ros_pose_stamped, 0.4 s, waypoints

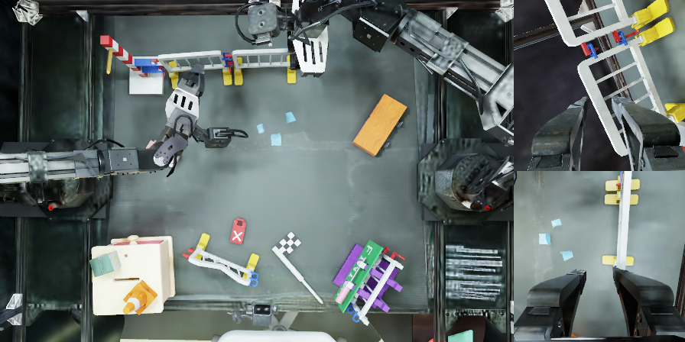R 251 -61 162, -11 27 -96, 99 6 -10, 29. L 229 134 138, 85 -31 -43, -32 34 -88, 22. Camera 8 -8 853, 2 3 -100, 0 -100 -3
right_pose: {position: {x: 0.2513, y: -0.0615, z: 0.1616}, orientation: {x: -0.682, y: -0.717, z: -0.059, w: 0.135}}
right_gripper: {position: 0.0291}
left_pose: {position: {x: 0.2286, y: 0.1340, z: 0.1379}, orientation: {x: -0.408, y: 0.741, z: -0.403, w: 0.349}}
left_gripper: {position: 0.0216}

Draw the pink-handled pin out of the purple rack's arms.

right_pose: {position: {x: 0.0873, y: -0.0642, z: 0.1721}, orientation: {x: -0.626, y: -0.723, z: 0.124, w: 0.266}}
right_gripper: {position: 0.0301}
left_pose: {position: {x: 0.2286, y: 0.1340, z: 0.1379}, orientation: {x: -0.408, y: 0.741, z: -0.403, w: 0.350}}
left_gripper: {position: 0.0219}
